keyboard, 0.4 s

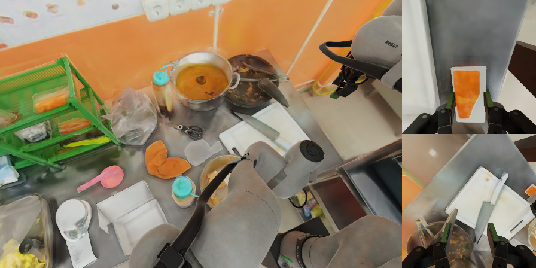R 460 576 430, 0 100 0, -39 0 -92, 58. L 302 864 176, 1 100 -4, 55 -3 -83, 44. Camera 878, 0 91 41, 100 0 0

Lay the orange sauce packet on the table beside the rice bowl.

L> x40
